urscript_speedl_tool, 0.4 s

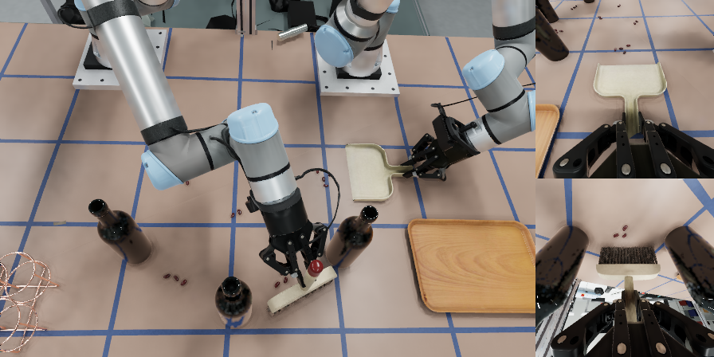R 98 651 159, 34 70 -62, 88 -1 47, 20. L 407 781 478, -57 82 -1, -1 1 100, 27. Camera 801, 4 87 49, 100 -4 0

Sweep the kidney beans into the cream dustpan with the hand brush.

speedl(in_tool([0.037, -0.001, -0.029, 0.01, 0.01, -0.01]), a=5) # right
rq_move(255) # right
speedl(in_tool([0.000, 0.000, 0.000, 0.00, 0.00, 0.00]), a=5) # left
rq_move(255) # left
